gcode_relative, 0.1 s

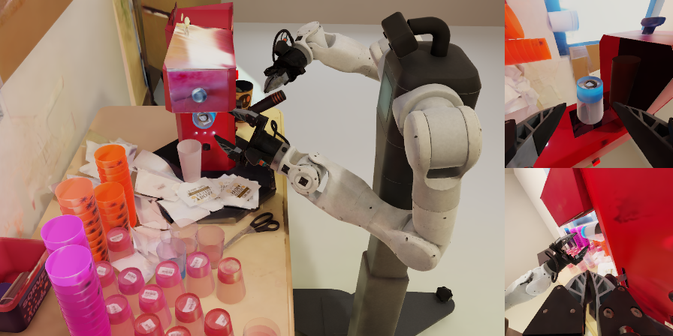R 330 -273 300, 54 80 -25, 72 -60 -35, 0. L 440 -87 298, 87 -37 33, -38 -7 92, 79. Camera 325 980 965, 3 -80 -60, -100 -4 0

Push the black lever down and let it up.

T1 G91 G1 X3.1 Y5.4 Z-2.2 A0.1 B0.2 C0.6 S0.0
T2 G91 G1 X0.0 Y0.0 Z0.0 A0.0 B0.0 C0.0 S79.6
